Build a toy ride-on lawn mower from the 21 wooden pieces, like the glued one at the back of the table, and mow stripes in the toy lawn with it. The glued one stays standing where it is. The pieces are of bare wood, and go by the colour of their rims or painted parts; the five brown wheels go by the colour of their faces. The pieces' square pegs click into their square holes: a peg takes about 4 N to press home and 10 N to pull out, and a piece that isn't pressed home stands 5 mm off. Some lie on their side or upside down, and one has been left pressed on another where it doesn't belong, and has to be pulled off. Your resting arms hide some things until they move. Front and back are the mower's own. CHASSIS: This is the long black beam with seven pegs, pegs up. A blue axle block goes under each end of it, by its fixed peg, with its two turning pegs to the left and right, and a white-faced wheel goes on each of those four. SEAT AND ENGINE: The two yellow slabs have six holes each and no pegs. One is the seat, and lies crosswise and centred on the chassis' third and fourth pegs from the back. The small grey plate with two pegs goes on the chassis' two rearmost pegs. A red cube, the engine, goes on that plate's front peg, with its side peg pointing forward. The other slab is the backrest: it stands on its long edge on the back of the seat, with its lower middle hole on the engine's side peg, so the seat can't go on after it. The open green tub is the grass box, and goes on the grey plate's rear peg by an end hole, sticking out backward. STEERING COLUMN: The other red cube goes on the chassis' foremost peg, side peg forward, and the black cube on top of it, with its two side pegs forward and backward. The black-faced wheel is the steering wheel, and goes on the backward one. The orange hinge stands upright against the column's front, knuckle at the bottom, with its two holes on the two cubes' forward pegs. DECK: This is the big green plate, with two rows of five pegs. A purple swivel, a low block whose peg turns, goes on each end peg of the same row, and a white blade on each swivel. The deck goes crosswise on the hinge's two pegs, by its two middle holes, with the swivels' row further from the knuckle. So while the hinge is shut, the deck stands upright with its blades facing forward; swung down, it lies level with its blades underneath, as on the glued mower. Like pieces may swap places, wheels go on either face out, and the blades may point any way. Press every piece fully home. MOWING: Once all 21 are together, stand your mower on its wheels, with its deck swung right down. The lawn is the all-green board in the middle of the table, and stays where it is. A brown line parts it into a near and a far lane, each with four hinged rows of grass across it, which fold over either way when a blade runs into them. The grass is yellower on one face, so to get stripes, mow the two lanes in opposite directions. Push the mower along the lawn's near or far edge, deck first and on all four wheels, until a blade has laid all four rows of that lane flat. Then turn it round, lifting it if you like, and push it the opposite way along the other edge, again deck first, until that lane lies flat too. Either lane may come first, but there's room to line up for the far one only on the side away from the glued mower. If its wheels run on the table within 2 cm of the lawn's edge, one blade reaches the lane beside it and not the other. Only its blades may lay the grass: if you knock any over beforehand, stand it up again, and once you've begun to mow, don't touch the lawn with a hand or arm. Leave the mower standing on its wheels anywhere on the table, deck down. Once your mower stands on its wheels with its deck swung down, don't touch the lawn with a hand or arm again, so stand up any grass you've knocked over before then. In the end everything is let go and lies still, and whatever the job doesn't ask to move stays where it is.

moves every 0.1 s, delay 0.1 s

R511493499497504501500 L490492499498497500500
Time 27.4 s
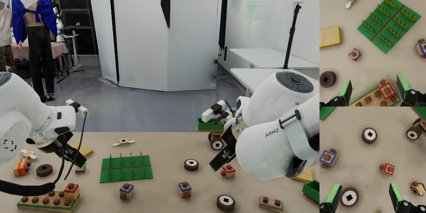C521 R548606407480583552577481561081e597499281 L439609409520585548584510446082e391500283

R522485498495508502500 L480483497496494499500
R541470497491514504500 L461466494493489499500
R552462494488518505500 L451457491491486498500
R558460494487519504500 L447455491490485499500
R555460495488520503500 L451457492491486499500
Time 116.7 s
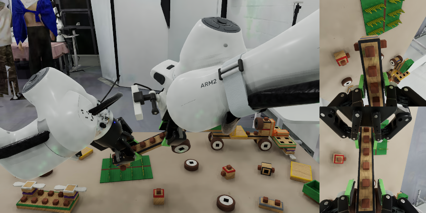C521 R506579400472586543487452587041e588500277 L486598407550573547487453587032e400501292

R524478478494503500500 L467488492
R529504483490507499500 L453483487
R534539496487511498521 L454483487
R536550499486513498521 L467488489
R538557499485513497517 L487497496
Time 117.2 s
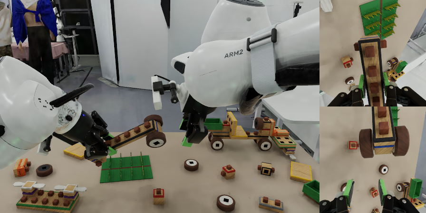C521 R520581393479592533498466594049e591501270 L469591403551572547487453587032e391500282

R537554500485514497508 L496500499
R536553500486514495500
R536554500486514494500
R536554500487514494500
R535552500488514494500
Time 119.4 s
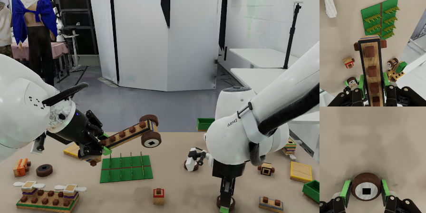C521 R550633392500600500536500593052e588501302 L467591402550573547487453587032e390501280

R500501500500500500460
R496492500501504501490 L504500510495498497490
R491483501501508502490 L508501519489497494490
R477467500502519505490 L516501530479495489490
R467459498502528507490 L521500533472493485490
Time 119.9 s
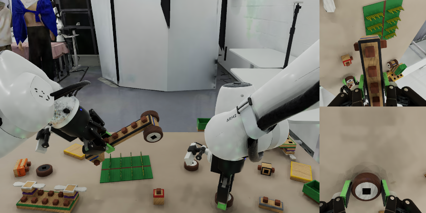C521 R547629393497600502546500589052e588500300 L469591406553575540480465592032e392501285

R459456498502533508490 L524499525468493485490
R459459498501536509490 L524499515467493485490
R457460500501537511490 L525499504466493487490
R458459499500537511490 L525498503466493488490
R457458498498536512490 L524499500466494490490
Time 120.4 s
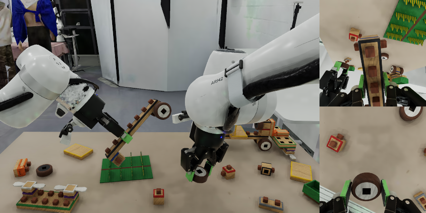C521 R524605393483598512592512537052e586499288 L482592414571571500464536586032e402505309

R457458498497536513490 L524499498466494491490
R458459500496536514490 L524498495465495492490
R459459499496535513490 L524497495464496493490
R461469501496530512490 L522498496466497495490
R465480503496525511490 L521498497469498496490
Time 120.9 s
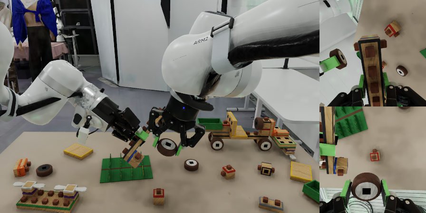C521 R504585393471594520592533479052e585500283 L492592412580552470465581547032e407512326

R477498505497515507490 L516497498480499497490
R486507505499506503490 L509497500489500498490
R495507504 L503496500496499499490
R498502502 L502496499
L502499500
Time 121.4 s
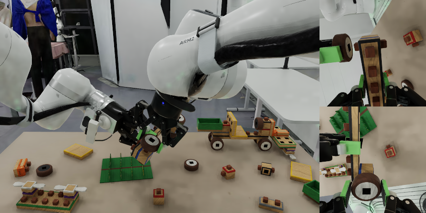C521 R495584394467592523583540460052e584500286 L497592411582539458467592523032e410519335

hold
L502499500
hold
hold
hold
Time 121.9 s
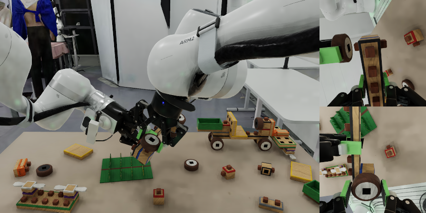C521 R495584394467592523583540460052e584500286 L498592411582539459468592523032e410518335

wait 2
R500503500500501501490
R499505501
R499505501500501501490
R498504501
R498503502
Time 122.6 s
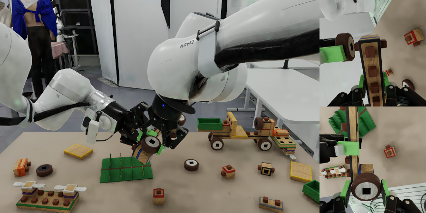C521 R495586394467592523582540459052e583500286 L498592411582539459468592523032e410518334

R497504502
R497505503
R497505503
R498505503
R498506502
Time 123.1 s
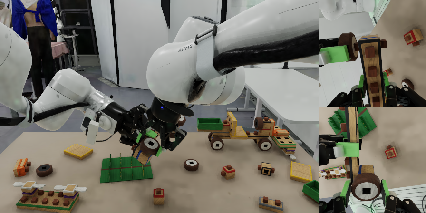C521 R494588395467591523582540459052e583500288 L498592411582539459468592523032e410518334

R498506502
R497506502
R497508502
R497508503
R497508502
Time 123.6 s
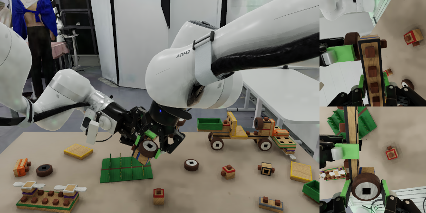C521 R493590396467591523582540459052e583500290 L498592411582539459468592523032e410518334

R498508502 L501498499
R498509502 L501497499
R500500500 L501497499
R500500500 L502496498
L502496498
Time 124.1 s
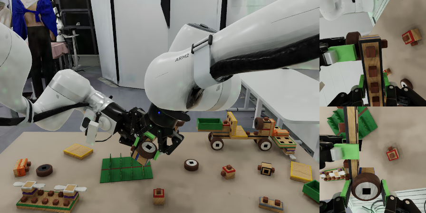C521 R493590395467591524582540459052e583500290 L498592411582539459468592523032e410519335

R499503501
R499504501
R499504501
R499504501500500500522
R499504501500500500522
R501500501500499500522
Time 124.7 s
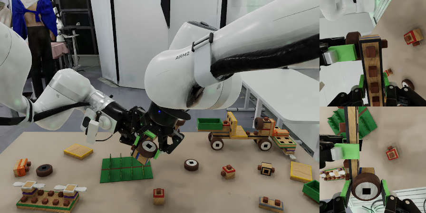C521 R493590395467591523582540459055e583500289 L498591411582539459468592523032e410518334

R503494501500499500515 L498503501
R514489505502491497506 L493504500
R524487508504483493500 L488503499
R534495518505474490500 L470498494
R537505525505467488500 L455496489
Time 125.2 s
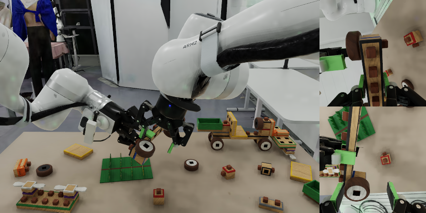C521 R502586399471593522593533483074e584500290 L494591410583539459468592523032e407516332

R534515530505464488488 L440495486
R529517531505464488487 L437495485
R523521528504464488491 L442495485
R522523528503464488500 L446495486
R521526530502463490500 L464498490
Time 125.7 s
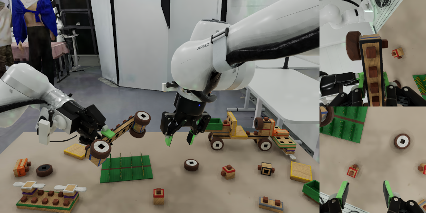C521 R517594412480597514590513542061e586501303 L466588404583539459468592523032e399511325

R521526530502463490500 L478500494
R520525529501463491500 L494502498
R519526529501463491500 L497501499
R515532530499462492500 L498501500
R511536530499462492500 L498501500
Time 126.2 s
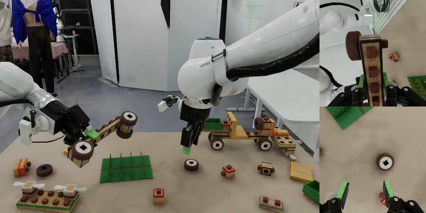C521 R528609427490599506541498591061e589508323 L458587401583539459468592523032e397509323

R505538529498465493500 L499502500
R503536527498467494500 L499502500
R502525519498477496500
R501515512498487498500
R500504504499494499500
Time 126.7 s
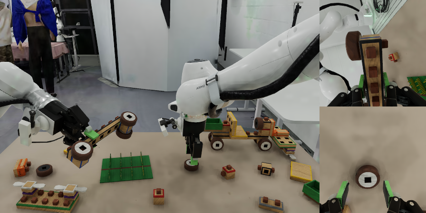C521 R531625439498600500488500599061e589520341 L458587401582539459468592523032e396509323

R498502501
R499502500
R500502501
R500502501
R499502500
hold
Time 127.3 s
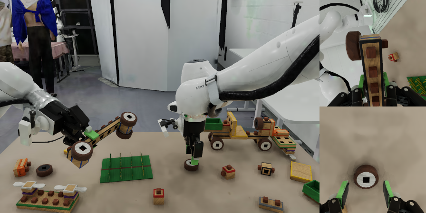C521 R531626440499600499485500599061e589521342 L458587401582539459468592523032e397509323

hold
hold
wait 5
R501510500
R501519500501500499500
R501522500
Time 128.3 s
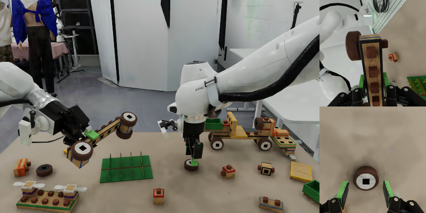C521 R531630440499600500484500599061e589522342 L458587401582539459468592523032e397509323

R500516500
R501505500500500500460
R501501500500500500460
R500500499500500500460
R500500499500500500460
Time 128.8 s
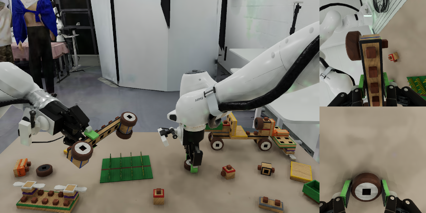C521 R531634440500600500484500599052e589523344 L458587401582539459468592523032e397509323

R500500499500500500460
R500500499500500500460
R499492499498500502490 L504500499506502498490
R497484499496500503490 L508500498513504495490
R494470498489500509490 L516500496524507492490
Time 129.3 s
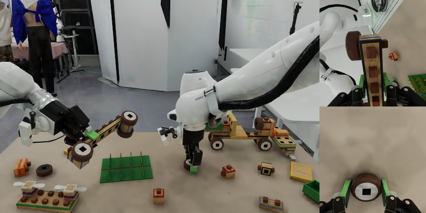C521 R531632440498600499484501599052e589524344 L459588401582540459471591530032e397509322

R490464497484500514490 L521500495532508488490
R486461496481500518490 L524500494536510487490
R483462494480500518490 L524501493537511488490
R473457485481499517490 L523501495538511489490
R469451481483499516490 L524500495538511489490
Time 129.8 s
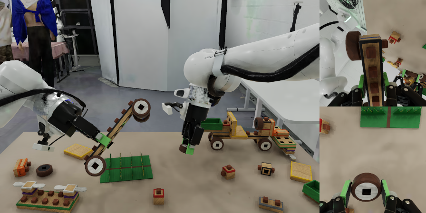C521 R522612436470590467481528594052e593528349 L471587399584546472501552586032e398505313

R466451474487499512490 L524501494538512490490
R466454471489500509490 L524501494539512492490
R465461468493500506490 L524501494539512493490
R465464467496500504490 L523501494538512493490
R471480470498500502490 L523501495538513494490
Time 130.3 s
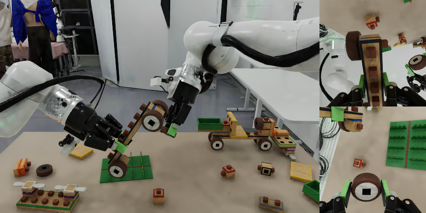C521 R506591422458578453475539588052e592529350 L482588397585550484525487596032e398503305

R476494476498500502490 L524501496539513495490
R487505487 L523500495537512497490
R494505495 L521501495535511497490
L515501496525508498490
L510501498516505499490
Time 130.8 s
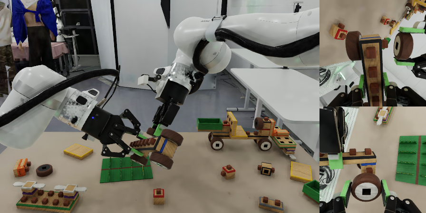C521 R498589413457576452474541587052e591525346 L495588395586550498542429556032e399501298

L503500499508502500490
hold
hold
hold
hold
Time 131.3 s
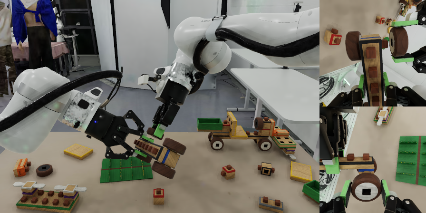C521 R498589413456576452474541587052e591524346 L496588395586550500544425550032e399501297

hold
R498500499501499501490
R496501498503497502490
R496502498502498501490
R498503498
R499504499
R498505499
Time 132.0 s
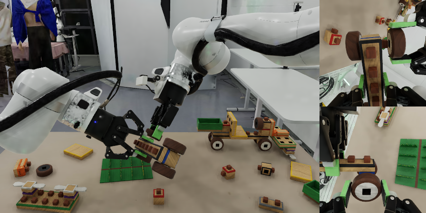C521 R496589412456576452471539588052e591524345 L496588395586550500543425550032e399501297

R497504498
R497504497
R497505497
R498505498
R497505498
